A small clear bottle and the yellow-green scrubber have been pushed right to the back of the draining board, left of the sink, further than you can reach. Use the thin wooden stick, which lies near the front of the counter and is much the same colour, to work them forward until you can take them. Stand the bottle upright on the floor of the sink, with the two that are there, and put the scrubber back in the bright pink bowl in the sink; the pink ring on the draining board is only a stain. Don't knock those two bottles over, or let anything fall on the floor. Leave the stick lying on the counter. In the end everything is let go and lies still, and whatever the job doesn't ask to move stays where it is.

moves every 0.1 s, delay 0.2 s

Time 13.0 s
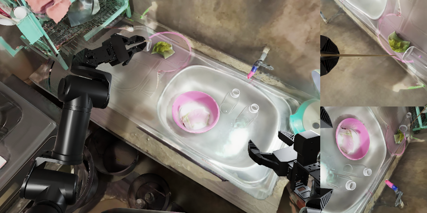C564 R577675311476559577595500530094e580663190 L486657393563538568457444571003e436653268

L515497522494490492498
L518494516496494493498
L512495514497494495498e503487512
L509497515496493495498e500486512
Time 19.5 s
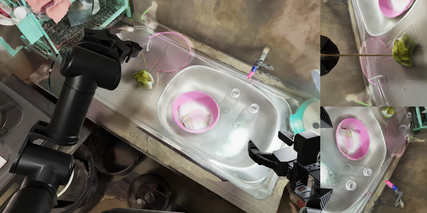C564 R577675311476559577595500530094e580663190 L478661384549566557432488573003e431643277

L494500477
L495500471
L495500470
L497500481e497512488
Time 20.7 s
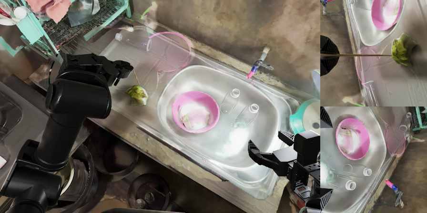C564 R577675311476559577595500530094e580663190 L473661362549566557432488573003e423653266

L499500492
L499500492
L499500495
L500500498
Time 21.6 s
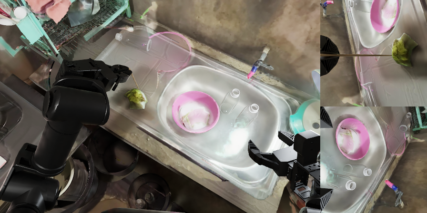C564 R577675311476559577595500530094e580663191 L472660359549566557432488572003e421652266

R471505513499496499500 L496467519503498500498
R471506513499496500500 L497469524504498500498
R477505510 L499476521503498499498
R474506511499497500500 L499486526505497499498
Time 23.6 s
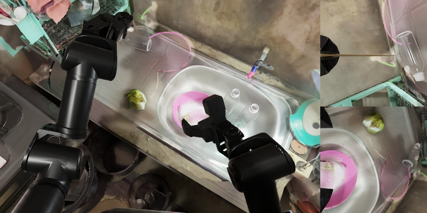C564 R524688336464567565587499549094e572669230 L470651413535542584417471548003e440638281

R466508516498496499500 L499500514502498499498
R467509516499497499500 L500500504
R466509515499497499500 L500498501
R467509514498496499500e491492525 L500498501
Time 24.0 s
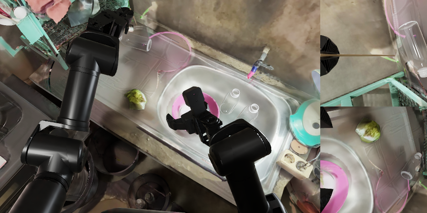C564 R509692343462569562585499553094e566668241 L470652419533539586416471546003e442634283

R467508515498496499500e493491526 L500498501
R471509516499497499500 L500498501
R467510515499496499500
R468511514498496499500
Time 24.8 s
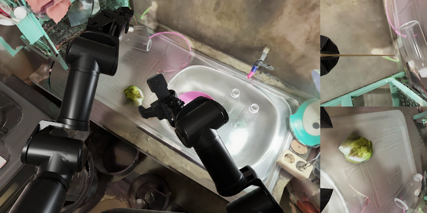C564 R484699353457572555579501561094e555661256 L470651419533539586416471546003e442634283

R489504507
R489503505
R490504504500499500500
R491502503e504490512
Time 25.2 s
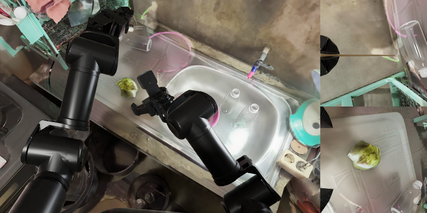C564 R480701356457573554578500562094e554658262 L470651419533539586416471546003e442634283

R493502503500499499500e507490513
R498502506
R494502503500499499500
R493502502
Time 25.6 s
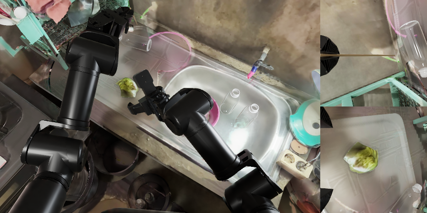C564 R476703358457573553577500563094e554655265 L470651419533539586416471546003e442634283

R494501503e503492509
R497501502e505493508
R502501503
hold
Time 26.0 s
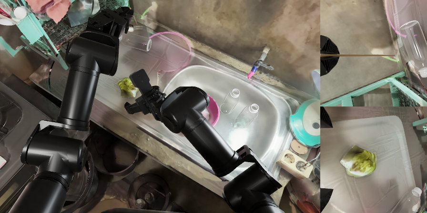C564 R474703359457573552577500564094e554653267 L470651419533539586416471546003e442634283

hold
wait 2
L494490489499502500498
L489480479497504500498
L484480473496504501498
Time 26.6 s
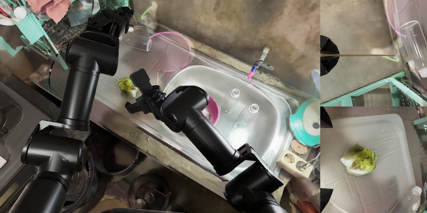C564 R474703359457573553577500564094e554653268 L470650417535540585416472547003e440635283

L485485470496505501498
L485489469496506501498
L490494481497504501498
L491498481497504501498
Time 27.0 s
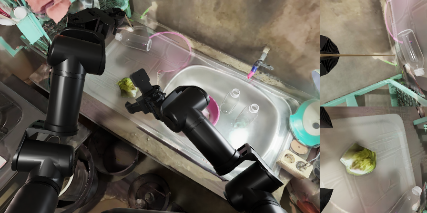C564 R474703359457573553577499564094e554653268 L463643406540545580420475555003e433638280

L489500472495506500498
L482499468495505500498
L489500479497503501498
L490504478497504501498
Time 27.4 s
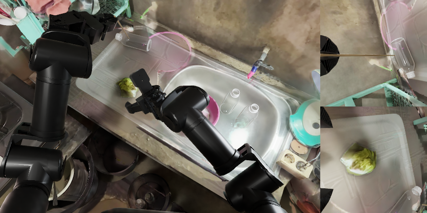C564 R474703359457573553577499564094e554653268 L458642396546550574424478562003e425640277

L488507470495506500498
L482509467494506500498e485510487
L489505480496504501498e495508492
L491510481497503500498
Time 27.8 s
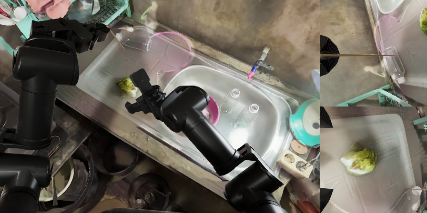C564 R474703359457573553577499564094e554653268 L453643385551554567429482568003e418643273

L489514473496505500498
L484517470494505500498
L488523478496504500498
L492530485497503500498
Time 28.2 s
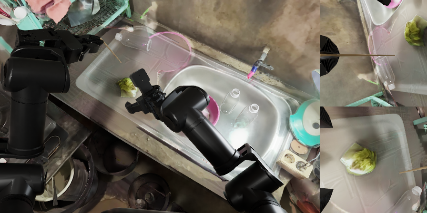C564 R474703359457573553577499564094e554653268 L448649375555558560434486574003e413647268

L498533489
L500529493e509516487
L506519491e511515489
L511511487
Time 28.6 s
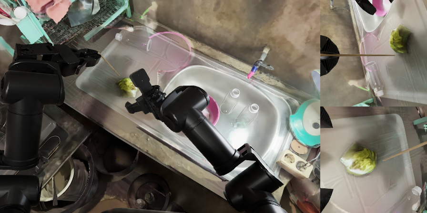C564 R474703359457573553577499564094e554653268 L446659372556559558436487575003e412651263

L515504482
L517502479
L512502486
L511502488
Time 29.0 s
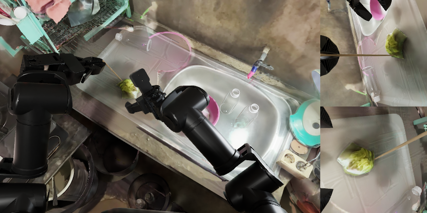C564 R474703359457573553577499564094e554653268 L452661365556559558435488575003e415656259

L511502487
L513502486
L510502489
L506502494
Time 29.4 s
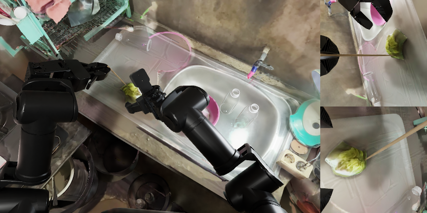C564 R474703359457573553577499564094e554653268 L455661361556559558435488575003e416658256

L506502494
L506502493
L507502493e496501497
L506502493e496500497
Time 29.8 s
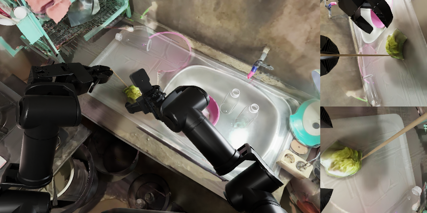C564 R474703359457573553577499564094e554653268 L458661358556559558436488575003e416659255

L505501493
L505502494
L503502496
L502502498
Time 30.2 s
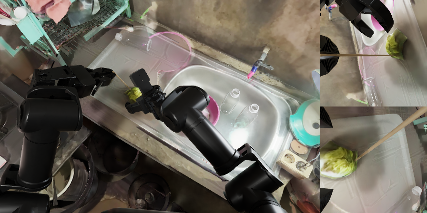C564 R474703359457573553577499564094e554653268 L460661356556559558436488575003e415659254

L501502499
L501502499
L501501499
L501501499
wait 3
L497488506
L494475513501499500498
L495469522503497501498
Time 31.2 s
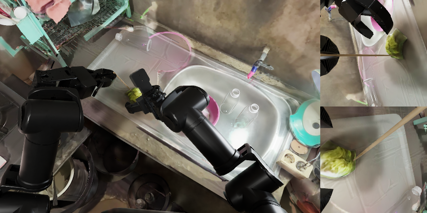C564 R474703359457573553577499564094e554653268 L459659357556560557436488576003e415657257

Re508494506 L499472527503497501498
Re509493507 L501477525503497500498
R503500501 L503486528504496500498
R500500499 L506494534505495500498
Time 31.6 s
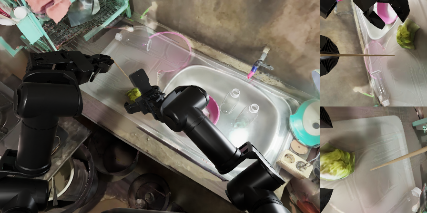C564 R474703359457573553577499564094e555652269 L459650366554558561433485573003e417653264

L508497535505495500498
R498505502499499501500 L507499534504495499498
R498510505e505490510 L507500535504495499498
R498513506500498499500e503489510 L506501536505495500498
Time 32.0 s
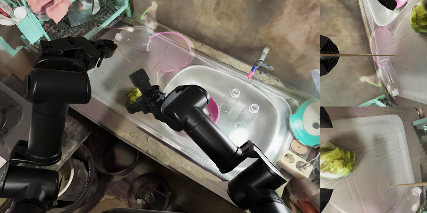C564 R473704359455573552576501565094e556650270 L462648381548553570427480566003e425650269

R501509505 L503501524503496500498
R499509505 L503502523503496499498e504492508
R495512507500499501500 L503500532505495500498e506489510
R495516507500498500500 L506502535504495501498
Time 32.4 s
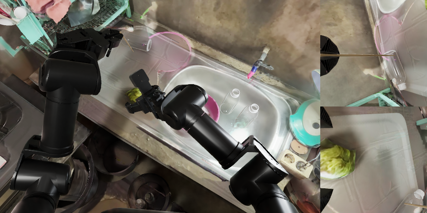C564 R473707361455573551575500566094e556648272 L464649391545549575423478560003e431648273

R499511505e498491508 L506501523502497500498
R498507504e499491508 L505501523503497499498
R500507507 L504501529504495499498
R499509504 L506502527503496499498
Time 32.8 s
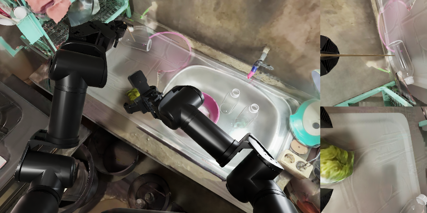C564 R471712363454573551574500567094e553647274 L466650403540545580420474554003e435644277

R499506503 L504500522503497500498e505486510
R500503503 L501500513
R500502503 L501500511501499500498
R499502502e501492506 L501500512502498500498
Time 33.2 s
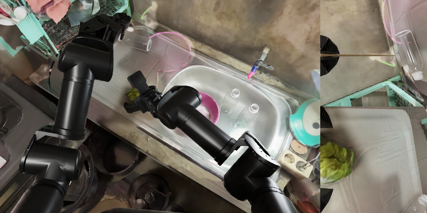C564 R470715364454573550574500567094e552645275 L468651411536542583418472550003e438639280

R500502502e502492507 L502499511
R504502504 L501500509501498500498
R503502503 L500498509
R501502502 L502499507
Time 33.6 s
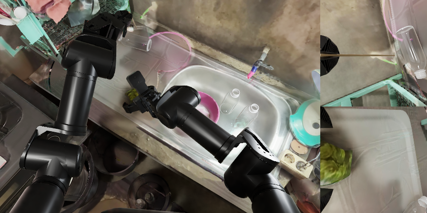C564 R469716365454573550574500567094e551644276 L469651416534540585417471547003e440637282

R500501502 L500498507501499499498
R500501502 L500499507
R501500502 L500499506501499499498
R501500502500500500460e502494505 L500498504
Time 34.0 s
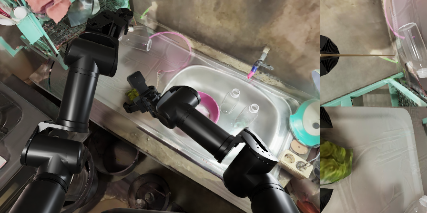C564 R469716365454573550574500567094e551643276 L470652418534540585416471546003e441635283

R501500502500500500460e502494505 L500498502
R504500503500500499460 L499498501
R502500501500500500460 L499498501
R501501500500500500460 L499498501
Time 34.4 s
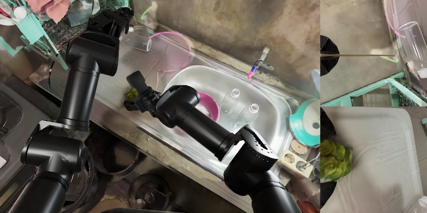C564 R469716365454573550574500568071e551642277 L470652419533539586416471546003e441634283

R501501500500500500460 L499498501
R501501500499500500460
hold
hold
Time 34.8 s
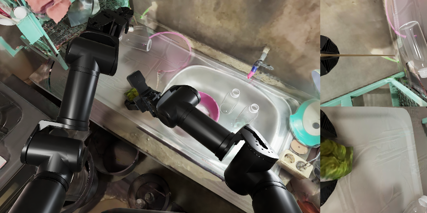C564 R469716365454573550574500568071e551642277 L470651419533539586416471546003e441634283

hold
hold
R501490498
R503481496
R512475497501501501490
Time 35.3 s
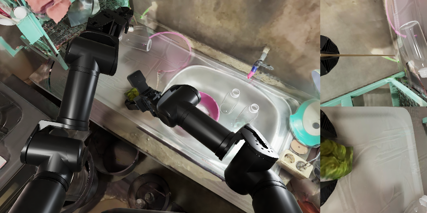C564 R470716365454574549574500568071e553642278 L470651419533539586416471546003e441633283

R519474497501502501490
R529484496499503500490
R531492495499503500490
R532496497499503500490
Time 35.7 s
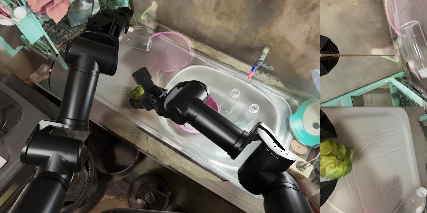C564 R478708363456575550575500566070e562642277 L470651419533539586416471546003e441633283

R532498496499503500490
R533498497499503500490
R535500496499503500490
R522499498
